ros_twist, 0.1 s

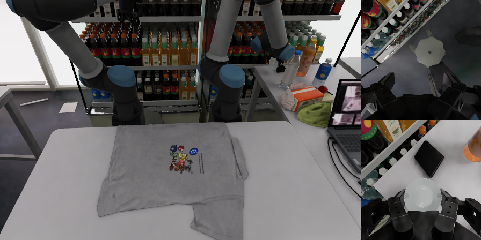R 377 -605 89, 30 -30 -91, -70 -72 1, 52. L 322 250 304, -4 0 -100, -65 -76 3, 85. Camera -923 15 738, 76 -3 -65, -2 -100 1

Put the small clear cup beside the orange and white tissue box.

right_twist: {linear: {x: 0.001, y: 0.000, z: -0.011}, angular: {x: 0.00, y: 0.00, z: 0.00}}
right_gripper: {position: 0.035}
left_twist: {linear: {x: 0.000, y: 0.000, z: 0.000}, angular: {x: 0.00, y: 0.00, z: 0.00}}
left_gripper: {position: 0.085}
